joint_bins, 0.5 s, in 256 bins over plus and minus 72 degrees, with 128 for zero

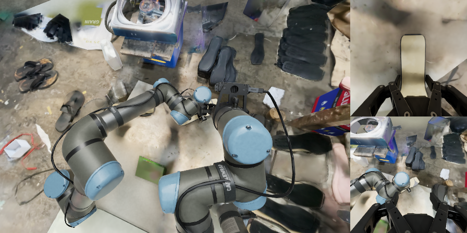R joints -72 -53 -112 -78 82 16, 372 -365 420, 50 0 -87, -1 -100 0, 88. L joints -134 -135 -72 -64 89 194, 439 -314 22, -1 2 -100, 85 52 0, 74. Camera 189 -261 980, 22 8 -97, 11 -99 -5

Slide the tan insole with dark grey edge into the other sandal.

128 128 128 128 128 128 255 137 155 107 121 128 133 98
